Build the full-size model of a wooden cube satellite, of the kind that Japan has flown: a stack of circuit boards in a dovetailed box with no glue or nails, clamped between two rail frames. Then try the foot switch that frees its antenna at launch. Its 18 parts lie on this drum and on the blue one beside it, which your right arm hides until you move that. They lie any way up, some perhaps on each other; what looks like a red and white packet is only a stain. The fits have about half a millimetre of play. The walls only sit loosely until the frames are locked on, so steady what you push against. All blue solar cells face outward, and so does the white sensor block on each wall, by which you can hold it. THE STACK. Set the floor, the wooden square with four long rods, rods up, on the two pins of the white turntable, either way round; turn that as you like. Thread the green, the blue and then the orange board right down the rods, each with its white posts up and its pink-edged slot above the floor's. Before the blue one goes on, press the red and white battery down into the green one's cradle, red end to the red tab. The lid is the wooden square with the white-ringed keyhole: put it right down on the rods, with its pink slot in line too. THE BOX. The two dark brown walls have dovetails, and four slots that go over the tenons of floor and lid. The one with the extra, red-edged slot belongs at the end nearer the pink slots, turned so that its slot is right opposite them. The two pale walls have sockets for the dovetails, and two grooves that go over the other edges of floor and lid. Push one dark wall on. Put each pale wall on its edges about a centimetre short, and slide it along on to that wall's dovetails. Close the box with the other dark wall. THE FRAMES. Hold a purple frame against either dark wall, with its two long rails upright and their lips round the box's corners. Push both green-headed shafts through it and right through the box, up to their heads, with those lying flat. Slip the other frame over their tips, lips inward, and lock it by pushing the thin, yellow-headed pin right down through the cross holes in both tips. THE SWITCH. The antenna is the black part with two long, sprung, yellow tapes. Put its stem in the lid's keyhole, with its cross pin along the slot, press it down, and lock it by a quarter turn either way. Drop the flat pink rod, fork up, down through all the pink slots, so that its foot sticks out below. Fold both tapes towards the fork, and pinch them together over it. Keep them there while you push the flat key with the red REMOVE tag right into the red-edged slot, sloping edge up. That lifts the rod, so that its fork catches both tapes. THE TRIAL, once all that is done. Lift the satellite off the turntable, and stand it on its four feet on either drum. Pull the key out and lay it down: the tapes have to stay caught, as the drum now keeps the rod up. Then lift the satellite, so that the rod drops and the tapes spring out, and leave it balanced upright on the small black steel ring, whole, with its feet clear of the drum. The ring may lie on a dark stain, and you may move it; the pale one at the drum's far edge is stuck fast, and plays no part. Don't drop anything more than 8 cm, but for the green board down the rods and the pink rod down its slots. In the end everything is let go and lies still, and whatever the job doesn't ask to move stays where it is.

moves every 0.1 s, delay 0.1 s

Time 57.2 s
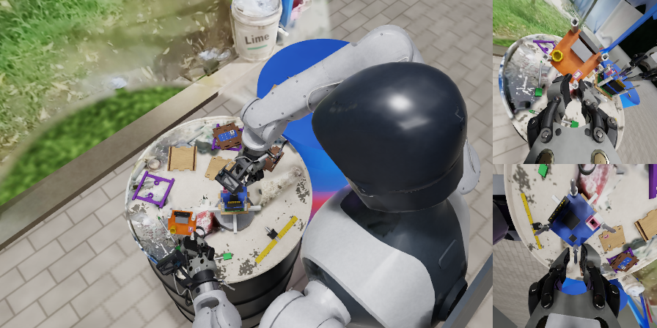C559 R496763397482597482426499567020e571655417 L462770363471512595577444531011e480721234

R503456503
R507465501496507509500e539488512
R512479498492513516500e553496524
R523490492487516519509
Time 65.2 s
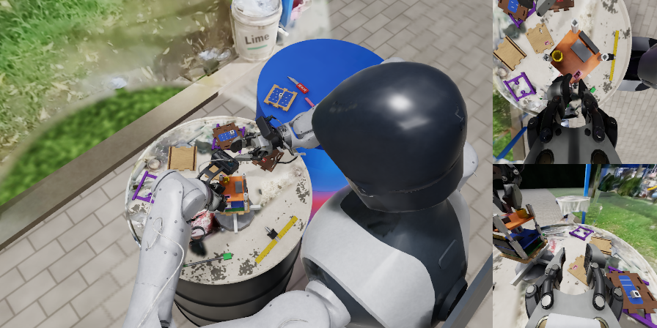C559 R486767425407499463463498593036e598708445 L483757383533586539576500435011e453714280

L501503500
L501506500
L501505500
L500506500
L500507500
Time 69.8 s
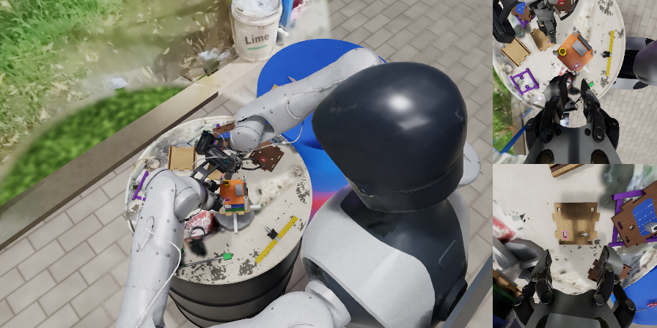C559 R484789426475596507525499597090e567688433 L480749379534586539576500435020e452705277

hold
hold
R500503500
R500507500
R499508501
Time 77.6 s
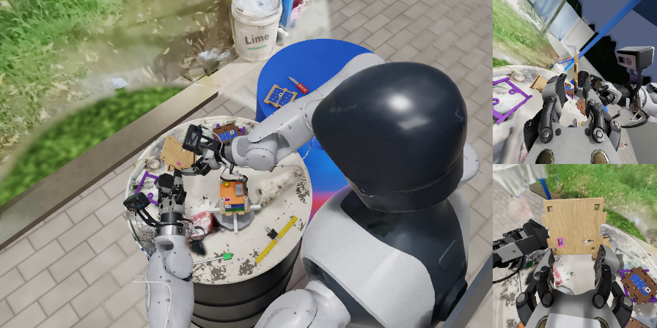C559 R452756411412546512515503599079e574699438 L448750402496483598571430491028e465734266

L499496519
L499497511500500500472
L500499504500500500472
L500500501499500501484
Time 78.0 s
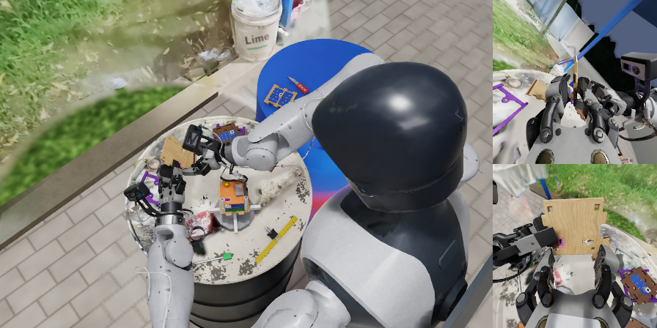C559 R452756411412546512515503599079e574699438 L447749407496483598570430491007e465736271

L501500501500500501494
L501500501500500501494
L500500500500501500494
hold
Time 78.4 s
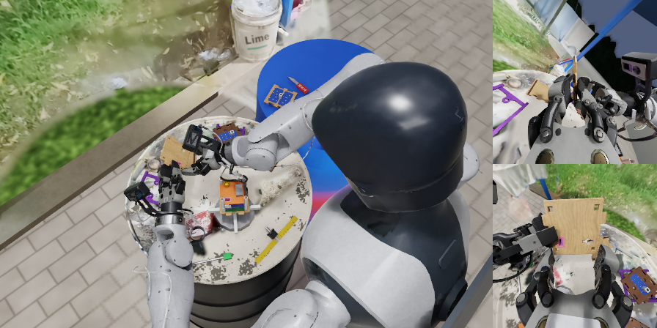C559 R452756411412546512515503599079e574699438 L447749407496483598571430490007e465736271

hold
hold
hold
R500500500500500500516
R500500500500500500516
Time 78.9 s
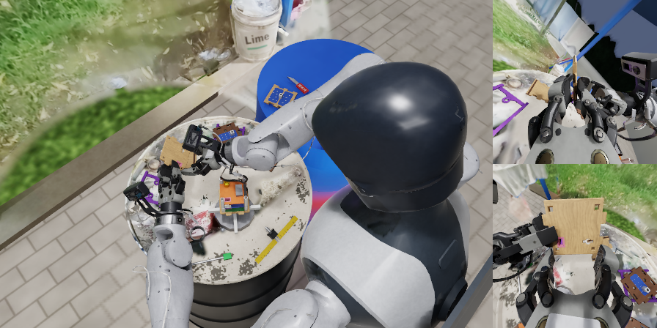C559 R452756411412546512515503599083e574699438 L447749407496483598571430490007e465735271

R500500500500500500511
hold
hold
hold
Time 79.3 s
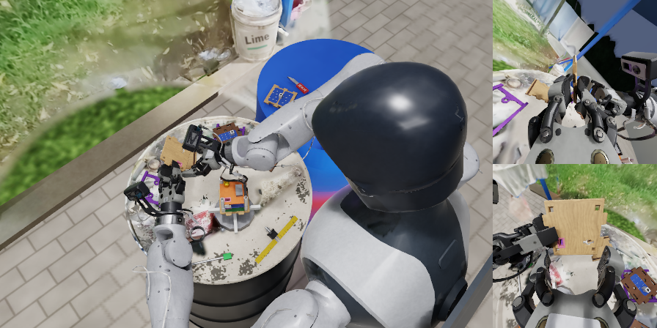C559 R452756411412546512515503599094e575698438 L447749407497483598571430490007e464735270

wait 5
R507496499 L504495499500499507494
R515492498 L507489497500499515494
R528485500501500501500 L514481494501500524494
R537481501501499503500 L516476492501499531494
R548487512502496511500 L520478491501499533494
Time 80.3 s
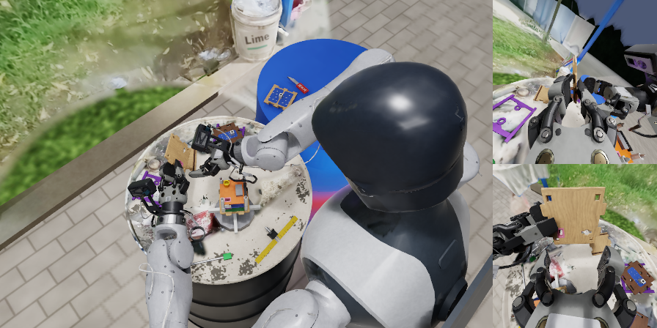C559 R461752409412545511514503599094e581698441 L451744406500482598587452492007e464732268

R556495523503494519500 L523482489502500533494
R562511530502495519500e581527509 L526489487502500533494
R562517529501495519500e576529500 L528492486501499533494
R554534527500497515500 L530495486501500532494
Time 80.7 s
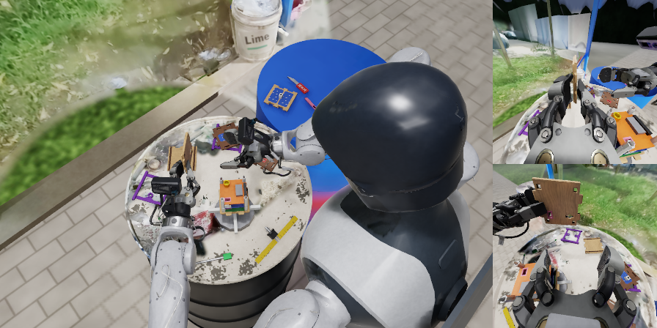C559 R484749416401513500500500600094e607704445 L461738400507483598600507494007e462726262

R545549525500498512500 L530495486501500532494
R531548517500499507500 L528498486501500533494
R521542512500500503500 L529499486501500533494e503492486
R509521504 L528502486501500532494e504493487
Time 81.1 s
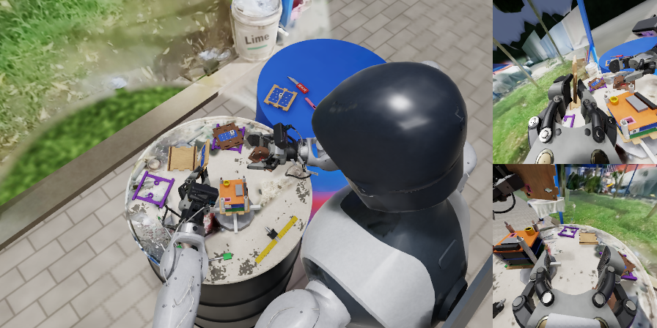C559 R497763423400500497497499600094e618712444 L471737395514487598587549494007e462722257

R503510501e503507498 L529503485501500532494
Re504504499 L528506486501499532494
L528507487501500532494
L525511488501500532494
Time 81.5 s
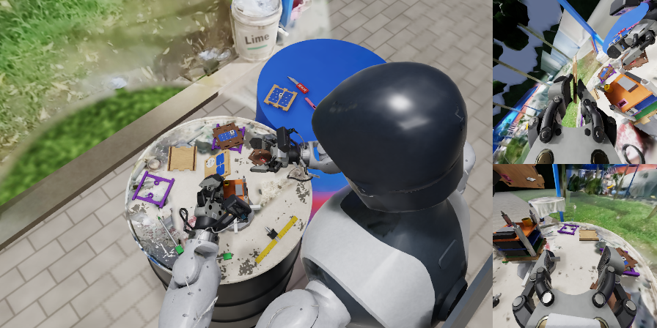C559 R498767423400499497497499600094e618715443 L483740389517495598547588496007e463718252

L521514489502500532494
L518521491501500530494
L516527492501499527494
L511524495500500514494
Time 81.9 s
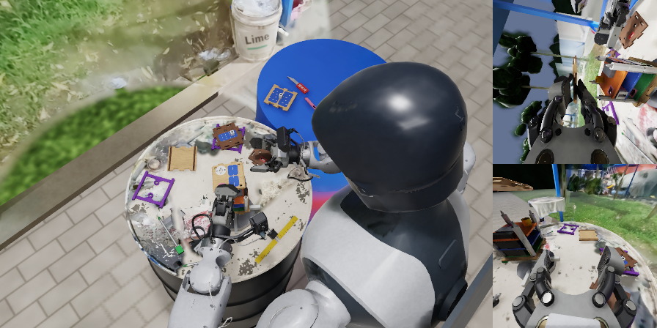C559 R498767424400499497497499600094e618715443 L489748386516501599502600498007e464718251

L507520498
L502511500
L502504500
L502500500
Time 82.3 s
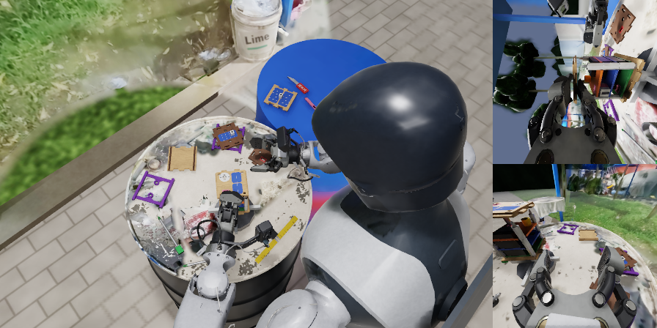C559 R498767424400499497497499600094e618715443 L490753385517503599500600497007e464720251

L502500499
L503500499
L503500500
L502500500
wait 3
L501502499500501500494
L502504498500502501494
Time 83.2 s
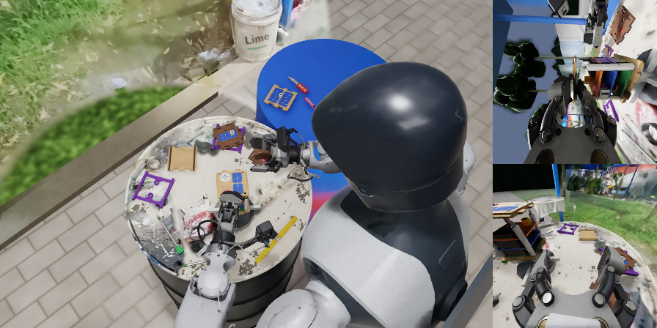C559 R498767424400499497497499600094e618715443 L490753385517502598500600498007e464720252

L500506499
L499506500
L500507500
L500508500
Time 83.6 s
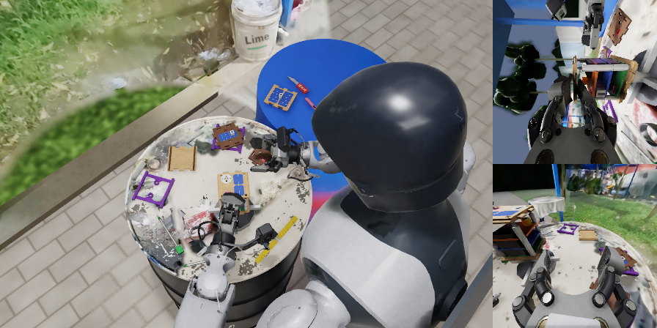C559 R498767424400499497497499600094e618715443 L491755385519502598499600498007e464720252

L499506500
L499504500
L500502500
hold
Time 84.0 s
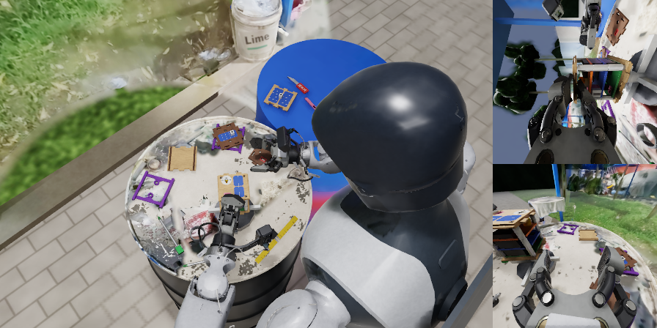C559 R498767424400499497497499600094e618715443 L491757385519502598499600498007e465721252

hold
L500501500500500500514
L500501500500500500510
L499500500500500500507
hold
